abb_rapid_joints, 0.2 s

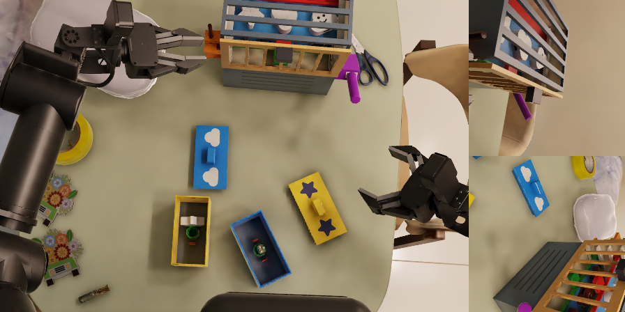R joints 21 -56 4 -126 -32 28 28, 368 -194 202, 46 68 -57, 83 -56 0, 88. L joints -36 33 -31 -69 25 6 -67, 553 134 263, 19 -93 -32, -98 -20 1, 30. Camera 163 45 1168, 22 1 -97, 5 -100 0
T_ROB_R: MoveAbsJ [21.3,-56.3,3.8,-126.3,-32.2,28.3,28.1], vmax, fine, tool0;
T_ROB_R: g_MoveTo 87.6;
T_ROB_L: MoveAbsJ [-35.8,32.7,-31.2,-69.3,24.7,6.4,-66.7], vmax, fine, tool0;
T_ROB_L: g_MoveTo 30.5;

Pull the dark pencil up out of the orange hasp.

T_ROB_R: g_MoveTo 88.1;
T_ROB_L: MoveAbsJ [-41.4,28.3,-31.3,-55.6,23.9,-0.7,-72.2], vmax, fine, tool0;
T_ROB_L: g_MoveTo 30.2;
